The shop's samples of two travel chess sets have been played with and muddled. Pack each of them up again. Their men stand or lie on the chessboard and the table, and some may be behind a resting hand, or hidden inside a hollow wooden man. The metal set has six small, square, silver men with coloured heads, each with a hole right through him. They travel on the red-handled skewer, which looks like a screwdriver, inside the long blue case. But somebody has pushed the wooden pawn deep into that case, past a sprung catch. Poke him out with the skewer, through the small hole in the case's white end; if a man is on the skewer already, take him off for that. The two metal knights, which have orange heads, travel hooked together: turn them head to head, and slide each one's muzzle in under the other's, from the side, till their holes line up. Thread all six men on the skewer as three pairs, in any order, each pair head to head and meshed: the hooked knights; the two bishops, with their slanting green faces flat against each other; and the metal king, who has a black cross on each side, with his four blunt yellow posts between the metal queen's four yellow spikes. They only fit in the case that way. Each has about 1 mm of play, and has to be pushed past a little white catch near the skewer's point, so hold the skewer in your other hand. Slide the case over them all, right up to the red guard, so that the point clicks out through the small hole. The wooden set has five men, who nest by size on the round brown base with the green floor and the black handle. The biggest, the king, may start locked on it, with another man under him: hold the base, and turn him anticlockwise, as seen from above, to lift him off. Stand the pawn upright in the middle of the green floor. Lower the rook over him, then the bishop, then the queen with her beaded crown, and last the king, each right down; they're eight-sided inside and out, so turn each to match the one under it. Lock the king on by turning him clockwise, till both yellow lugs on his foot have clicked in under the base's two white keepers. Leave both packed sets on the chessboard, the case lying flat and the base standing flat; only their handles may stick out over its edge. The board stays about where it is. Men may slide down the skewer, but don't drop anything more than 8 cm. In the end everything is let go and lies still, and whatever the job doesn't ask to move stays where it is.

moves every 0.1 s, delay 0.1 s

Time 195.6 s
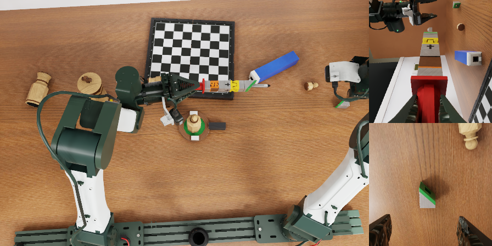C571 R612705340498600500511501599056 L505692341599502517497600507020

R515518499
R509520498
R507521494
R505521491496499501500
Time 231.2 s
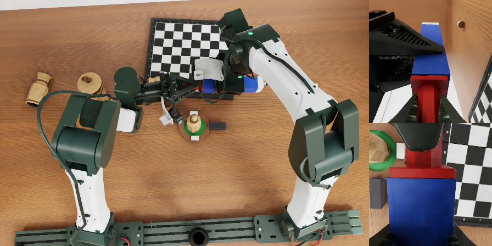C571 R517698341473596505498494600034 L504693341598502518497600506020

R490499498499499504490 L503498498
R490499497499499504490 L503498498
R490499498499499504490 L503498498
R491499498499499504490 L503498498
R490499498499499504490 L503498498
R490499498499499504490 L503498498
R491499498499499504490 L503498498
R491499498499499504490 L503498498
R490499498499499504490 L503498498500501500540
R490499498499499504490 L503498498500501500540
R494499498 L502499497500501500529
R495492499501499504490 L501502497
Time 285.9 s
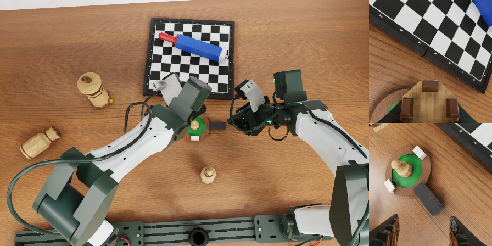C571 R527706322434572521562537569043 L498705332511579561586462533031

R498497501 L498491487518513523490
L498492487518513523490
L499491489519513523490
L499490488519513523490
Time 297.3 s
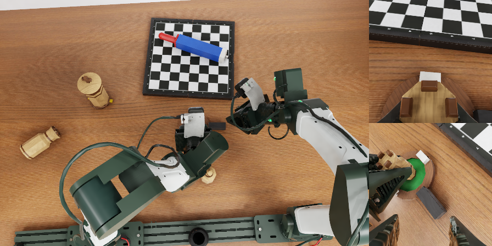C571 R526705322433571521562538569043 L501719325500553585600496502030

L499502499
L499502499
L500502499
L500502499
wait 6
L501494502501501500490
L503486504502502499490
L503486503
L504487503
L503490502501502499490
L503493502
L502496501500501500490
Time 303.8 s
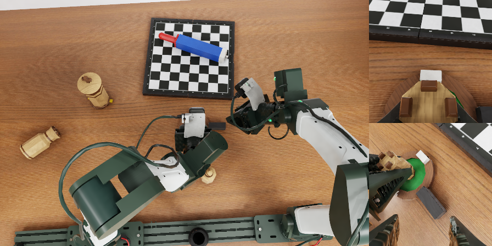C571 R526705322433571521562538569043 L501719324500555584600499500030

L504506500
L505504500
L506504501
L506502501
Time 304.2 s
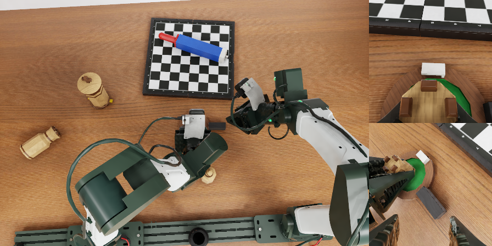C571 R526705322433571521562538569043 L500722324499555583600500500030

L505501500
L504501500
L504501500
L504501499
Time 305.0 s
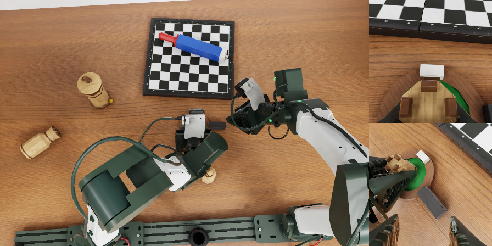C571 R526705322433571521562538569043 L501722325499554584600499502030

L503501499
L503501499
L502501499
L502501499
L502501498
L502501499
L502501499
L502501499
L502501499499501501522
L502501499499501501522
L501501499499501500518
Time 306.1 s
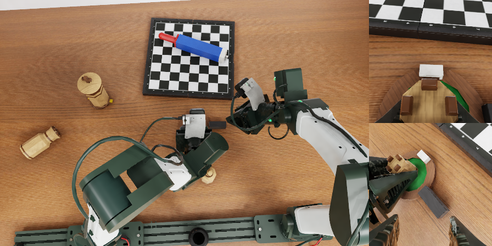C571 R526705322433571521562538569043 L502723324500555584600499500051

L497498501
L497499501
L497499501
L498489500501500499500
L500480498503500497500
L500473490502500497500
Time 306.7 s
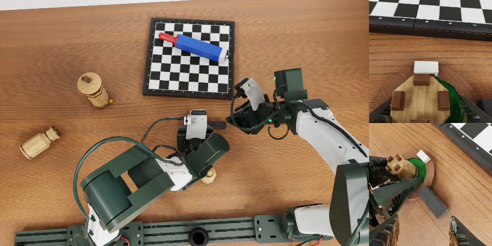C571 R526705322433571521562538569043 L502722324501555583600499500051

L498468483502499498500
L498463477502498498500
L497459476504497497500
L497459480505496495500
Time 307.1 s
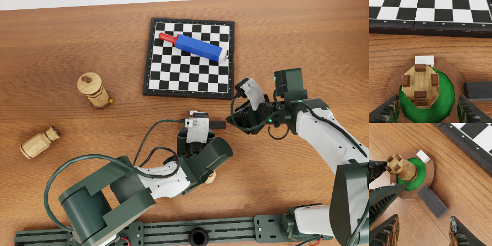C571 R526705322433571521562538569043 L502714316502559581600502497051

L485461495504496494500
L473465509501496494500
L469471513500498495500
R498491488503498498527 L465482514499501496500
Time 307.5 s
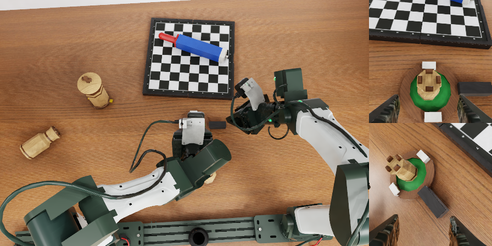C571 R526705322433571521562538569043 L497703317503558582600494500051

R496482477505496495527 L466490513499504497500
R495475468508495492513 L465491514499506497500
R496482474507496493500 L475492510500506498500
R498493470506496491500 L475498508502508498500
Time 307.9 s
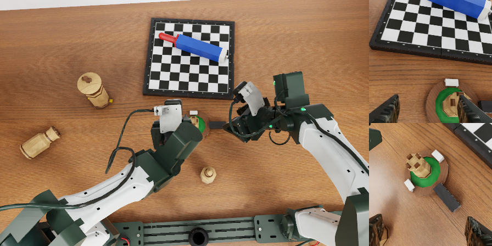C571 R524696315434572523560531574070 L486699322508559580599488499051

R498502464504496488500 L472505508505509498500
R497502456504495487500 L464510507505509499500
R498503458505495486500 L476508502503508501500
R499507459505497486500 L491504498501507502500
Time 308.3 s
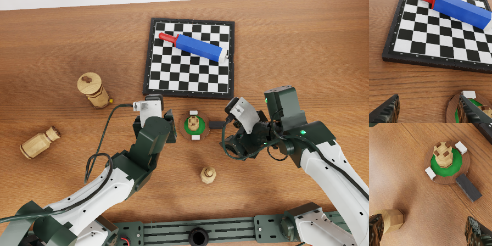C571 R521694302440577521554520581070 L476702325514555582598483495051

R500510460505497485500 L500498498502506501500
R504510474503501489500 L498496499502503501500
R504514477504502489500 L495497500
R503518474504501488500 L494497500
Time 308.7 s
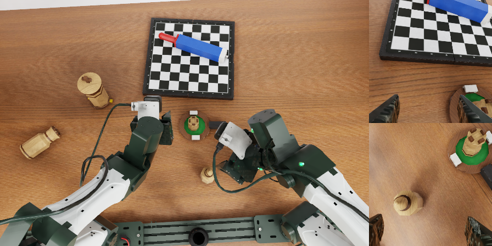C571 R519694290446582521549510586070 L478702324519555581598483489051

R502520469504500488500 L495498500
R505516479504503490500 L497498500
R505520492503506492500 L498499500
R503522501502507494500
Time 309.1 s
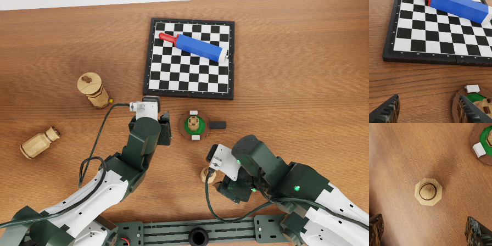C571 R517698280452585521544503590070 L477701324519554582598484488051

R501522504502506496500
R502521503500505496500
R503519502500504496500
R502517502500503496500
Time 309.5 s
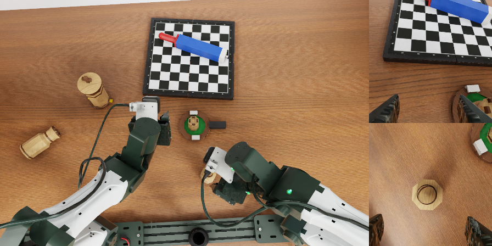C571 R515702281453585524547501588070 L477702324518554582598484488051

R501516501501502497500
R502516501501502497500
R502516501500502497500
R503513501500502497500
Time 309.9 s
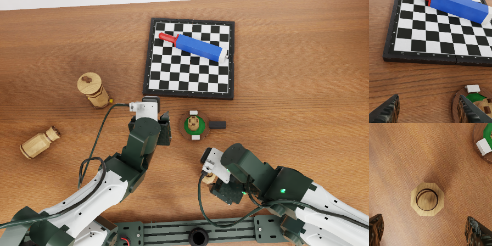C571 R514705282454585524547501588070 L477702324518554582598484488051

R505510500500502497500
R505508500501502497500
R505508500501502497500
R505507500501502497500
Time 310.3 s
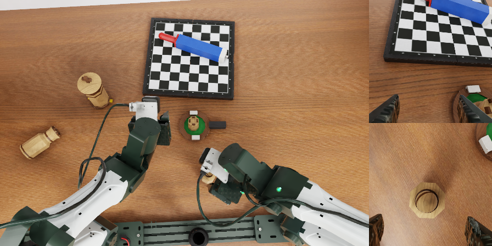C571 R514706282455586523547501588070 L477702324518554582598485489051

R505507500500503498500
R504506501
R503504501
hold
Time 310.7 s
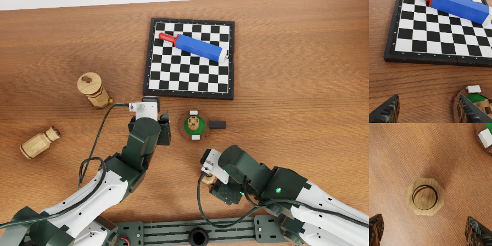C571 R515708282457587524548500587070 L477702324518554582598485489051

hold
hold
hold
R492512503500500501500
R485525506499500502500
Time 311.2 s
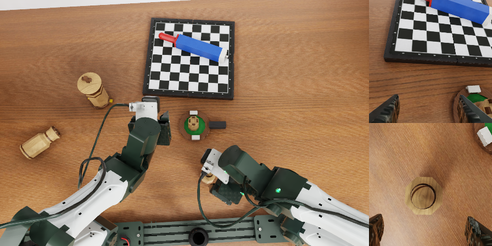C571 R514708283455585526549499587070 L477702324518554582598485489051

R486532504
R490533501496500498500
R494519499
R497508498
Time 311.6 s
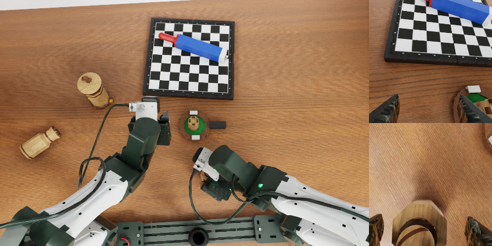C571 R509718285456586525550501587070 L477702324518554582598485489051

R499501497
R498500498
R498500498
R498500498
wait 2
R499499499500499500460
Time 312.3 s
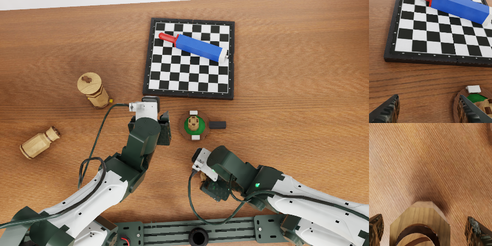C571 R509719284456587524550501587070 L477702324518554582598485489051

R499499500500499500460
R500499500500499500460
R500499500500499500462
R500499500500500500462
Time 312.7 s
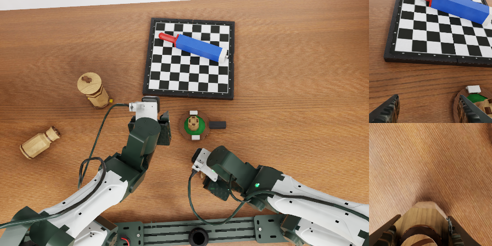C571 R509719284456587524549501587038 L477702324518554582598485489051

R500499500500500500462
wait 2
R494485504502500504490 L499498494499508499500
R489471508504500507490 L499496488497515499500
R487470509505500507490 L502496488497516500500
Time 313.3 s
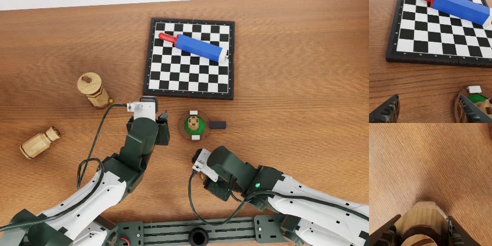C571 R510718284456587524549501587038 L474701324519555582598483488051

R487460512505500507490 L509496485496522500500
R493457511503501504490 L509498482494526500500
R493462510503501504490 L510497486496523499500
R488470525504503504490 L514493486498525498500
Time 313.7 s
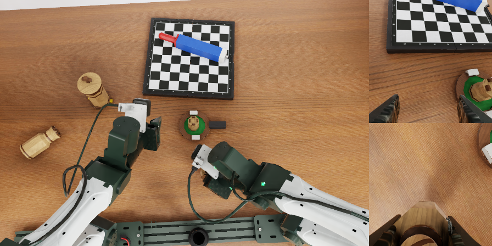C571 R508708286454585525550501587038 L472700319532559574595481475051

R490482537502506500490 L513492485498526498500
R491488538500506499490 L512489487499524498500
R491485539501506500490 L514485494503519498500
R490481540502506501490 L515482500505514498500
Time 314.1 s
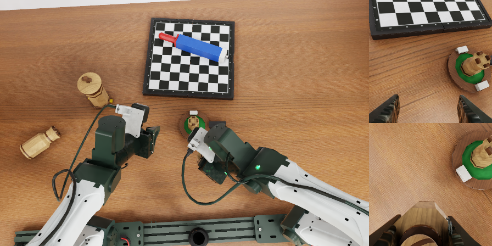C571 R506705296457586528556501583038 L472702314544563564589478461051

R489479540503506501490 L512484502504510498500
R489479541503506501490 L509485504504507499500
R490480543502507501490 L508486504504506499500
R491481541502507501490 L507486505503505499500
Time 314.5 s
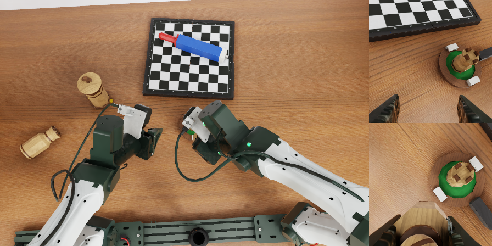C571 R503700308459586532562501578038 L474701314548562562587477456051

R491484538503507501490 L506489504503504499500
R492487534503506501490 L503494502
R494490531503506501490
R495491528502506501490
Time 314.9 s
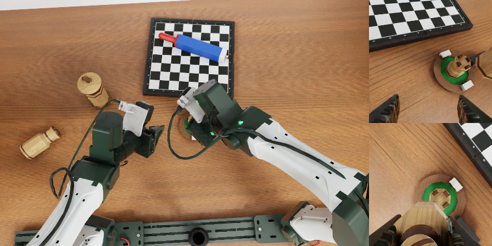C571 R500697318460585534566500575038 L475698315551560562585478452051

R497492521502505501490
R498497516502504501490
R500501511502503501490
R500503510502503501490
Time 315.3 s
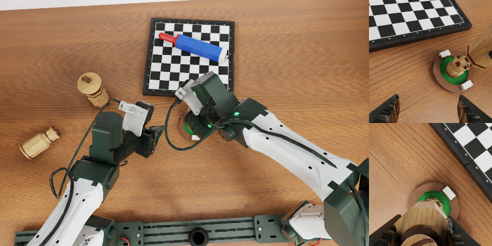C571 R499697321460585535567501574038 L475698315551560562585478452051

R501506508502503500490
R502510506501503499490
R504514504500503499490
R505514503499503498490
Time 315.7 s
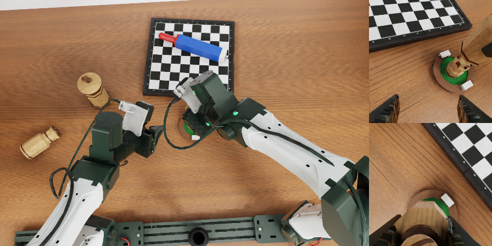C571 R498698323459583537567500574038 L475698315551560562585478452051

R505511503499503498490
R505507503500503499490
R505506504
R505505503
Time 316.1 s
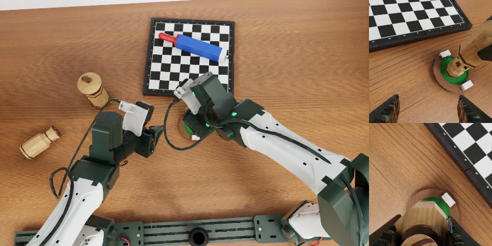C571 R498699322459584536567500574038 L475698315551560562585478452051

R505504503
R504504503
R503503503
R502502502
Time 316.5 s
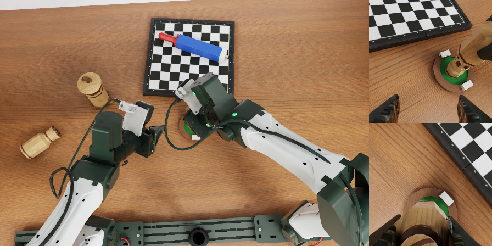C571 R499700323460584538569500573038 L475698315551560562585478452051

R501502501
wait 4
R500503500499500499490
R500506500
R500506500498501499490
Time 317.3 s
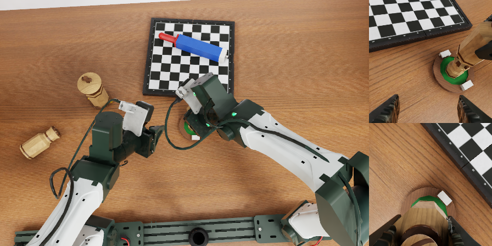C571 R499701323461584537569500572038 L475698315551560562585478452051

R499506500
R499506500498501500490
R499505500
R499503500
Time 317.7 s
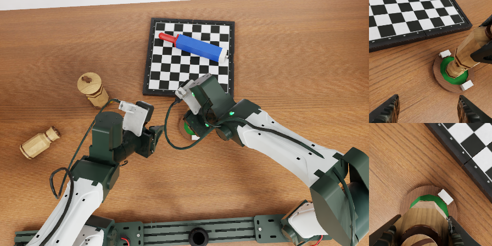C571 R499703323463585536570500572038 L475698315551560562585478452051

hold
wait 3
R499500500499501500490
R499501500
hold
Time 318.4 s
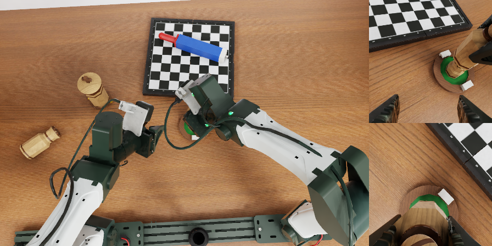C571 R499704323463586536570501571038 L475698315551560562585478452051

hold
R499498500
R499498500
R499498500
R499498500
R499498500
R499498500
R499498501
R499498501
R499498501
R499498501
R499498501
R499498501
R500498501
R500498501
R499498501
R499498501
hold
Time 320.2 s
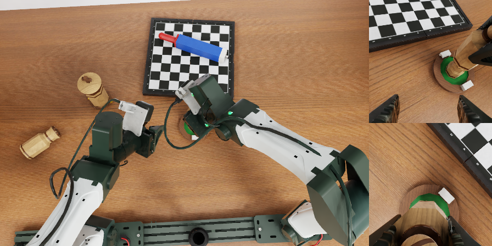C571 R499704323463586536571501571038 L475698315551560562585478452051

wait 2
R501502500499500500490
R501505500498500499490
R500507499
R500509499
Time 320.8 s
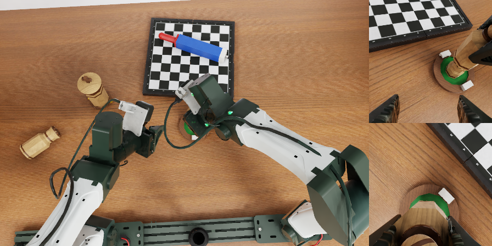C571 R499704323463586535571501571038 L475698315551560562585478452051

R500511499498500498490
R501512498497500498490
R501510499
R500506499
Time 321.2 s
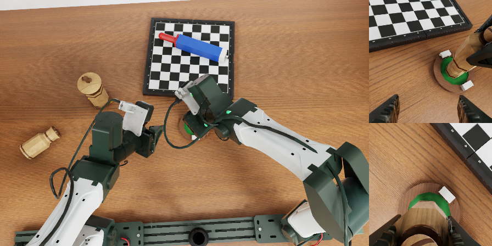C571 R499706323465587534571501571038 L475698315551560562585478452051

R500504499
R500504499
R500504499
R500504499
R500503499
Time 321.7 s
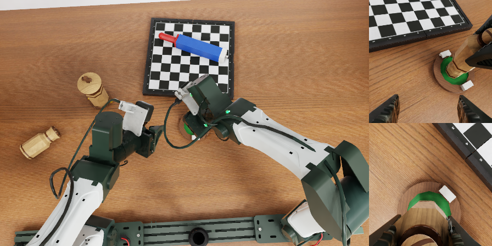C571 R500707323465588533571502570038 L475698315551560562585478452051

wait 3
R500504500
R501507500501499500490
R501507500
R503507497
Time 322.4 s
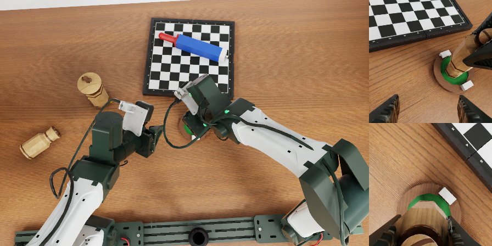C571 R499707324464587534571501570038 L475698315551560562585478452051

R505509495
R505509495
R505509495
R505509495
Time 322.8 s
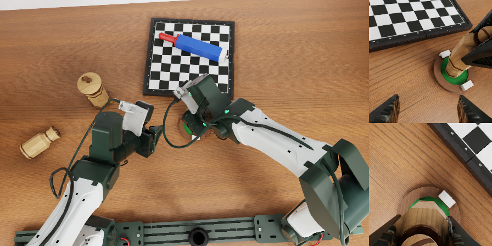C571 R499708324464587534571501570038 L475698315551560562585478452051

R505513496
R503515498501498499490
R503517498
R503513497
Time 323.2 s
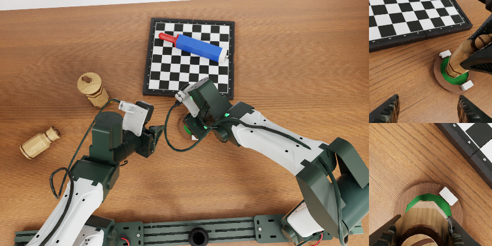C571 R499712323464587535570501571038 L475698315551560562585478452051

R503510498
R502508499
R502510499
R502511499
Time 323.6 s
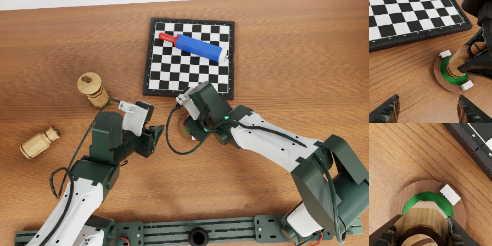C571 R500714323464587534570501571038 L475698315551560562585478452051

R502511499
R502508499
R502505499
R501502500
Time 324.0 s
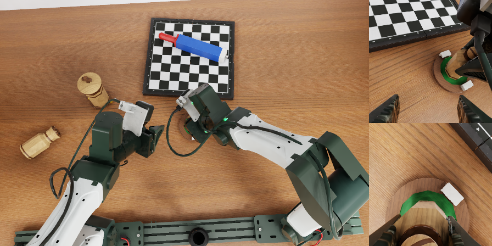C571 R500717323464587534570501571038 L475698315551560562585478452051

R501502500
R501502500
hold
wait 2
R501501500500500500521
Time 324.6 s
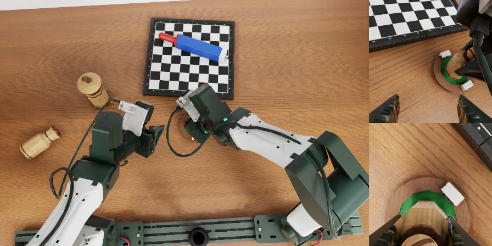C571 R500717323464587534570500572038 L475698315551560562585478452051

R501500500500500500521
R501500500500500500519
hold
hold
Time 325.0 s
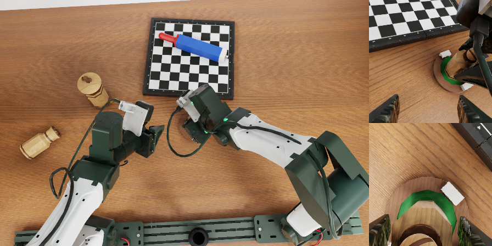C571 R500717323464587534570500572058 L475698315551560562585478452051

hold
R501496499 L490502489495502505527
R503493497 L480504477491504510527
R503492497 L480499477494506510513
R507478493 L479493481497510511500
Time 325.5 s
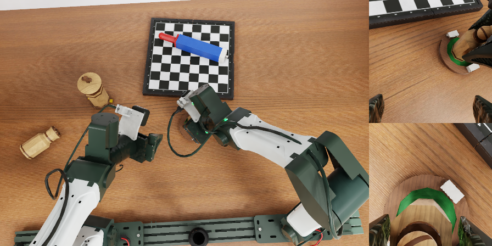C571 R501718322465588533570501572058 L469701308545571554587478456077

R511464490 L476495479494512513500
R507464493503500503500 L482496484496511511500
R507462493504499504500 L485495491499512510500
R511464489 L484497492497512510500
